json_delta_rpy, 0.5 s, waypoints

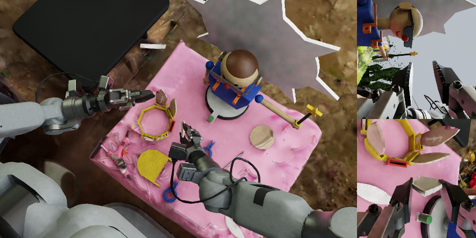R 376 159 133, 39 64 -66, 70 25 66, 35. L 368 277 274, 71 -68 18, -11 14 98, 24. Camera 158 -1 1275, 20 16 -97, 64 -77 0

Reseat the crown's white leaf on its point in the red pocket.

{"right": {"position": {"x": 9.8, "y": -84.2, "z": 45.7}, "rotation": {"roll": 7.8, "pitch": -26.7, "yaw": 19.0}, "grip": 0.00}, "left": {"position": {"x": 13.4, "y": -54.5, "z": -4.7}, "rotation": {"roll": 20.9, "pitch": -24.2, "yaw": -16.4}, "grip": 0.23}}
